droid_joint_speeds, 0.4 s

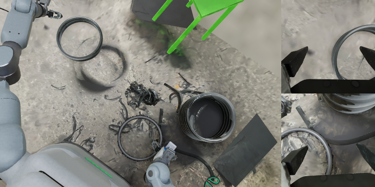R joints -54 34 -36 110 86 -11 48, 315 -216 114, 42 5 -91, 0 -100 -5, 99. L joints 8 -43 46 -12 -76 40 25, 542 687 156, 34 7 -94, 34 -94 5, 101. Camera 292 -72 1563, 12 8 -99, 57 -82 0

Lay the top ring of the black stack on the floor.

[-0.01, 0.01, 0.01, 0.00, -0.01, 0.00, 0.02, 0.00, 0.00, 0.00, 0.00, 0.00, 0.00, 0.00, 0.00, 0.00]
